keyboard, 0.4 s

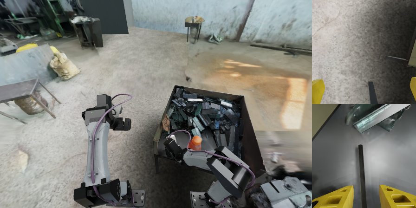R 82 828 384, -13 77 62, 97 -2 22, 27. L -219 551 386, 1 90 44, 100 0 -2, 94. Camera 845, -2 71 71, 100 2 0

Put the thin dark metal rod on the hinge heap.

R> f4 x1
